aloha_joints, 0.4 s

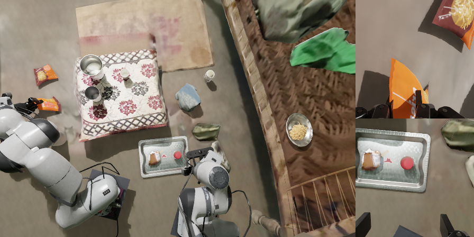R joints 17 -49 9 -161 8 112 -7, 259 -138 381, 0 0 -100, 46 -89 0, 88. L joints 49 55 21 -95 -72 122 49, 354 814 43, 56 -23 -80, 74 -31 60, 26. Camera 289 115 1386, 17 -10 -98, 28 -95 15
[0.862, 0.955, 0.362, -1.660, -1.249, 2.131, 0.853, 0.30, 0.304, -0.855, 0.163, -2.802, 0.133, 1.947, -0.129, 0.99]

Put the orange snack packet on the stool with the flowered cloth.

[0.819, 0.792, 0.406, -1.776, -1.163, 2.118, 0.790, 0.00, 0.304, -0.855, 0.163, -2.802, 0.133, 1.947, -0.129, 0.99]
